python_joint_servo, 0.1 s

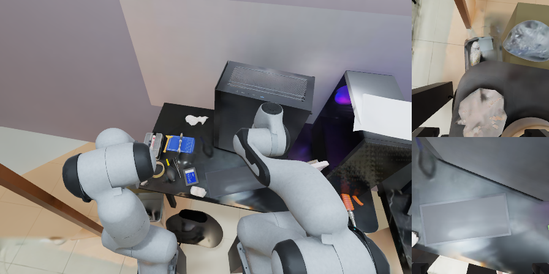R joints -1 -39 -1 -158 1 120 45, 330 -234 309, 1 2 -100, -2 -100 -2, 78. L joints -18 7 29 -158 -7 161 -20, 364 320 80, -6 1 -100, 99 -12 -6, 65. Camera -157 12 1159, 56 -4 -83, -7 -100 -1
right.servo_j([-0.009, -0.673, -0.016, -2.763, 0.009, 2.095, 0.783])
right.gripper.move(0.078)
left.servo_j([-0.314, 0.122, 0.508, -2.758, -0.120, 2.806, -0.351])
left.gripper.move(0.065)

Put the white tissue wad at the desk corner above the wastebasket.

left.servo_j([-0.339, -0.005, 0.580, -2.768, 0.062, 2.699, -0.476])
left.gripper.move(0.066)
